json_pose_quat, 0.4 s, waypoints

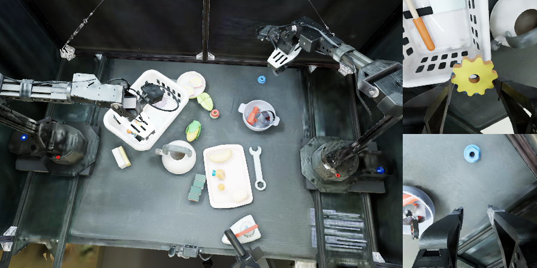R 316 -278 130, 1 0 -100, 73 -68 1, 31. L 25 191 179, 1 -2 -100, -62 -79 1, 49. Camera -249 -24 942, 34 2 -94, 6 -100 0
{"right": {"position": [0.316, -0.278, 0.130], "rotation": [0.003, 0.918, 0.398, 0.003], "gripper": 0.031}, "left": {"position": [0.025, 0.191, 0.179], "rotation": [0.007, 0.946, -0.325, 0.006], "gripper": 0.049}}

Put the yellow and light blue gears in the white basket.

{"right": {"rotation": [0.003, 0.918, 0.397, 0.003], "gripper": 0.032}, "left": {"position": [0.078, 0.216, 0.146], "rotation": [-0.007, 0.951, -0.310, 0.001], "gripper": 0.008}}
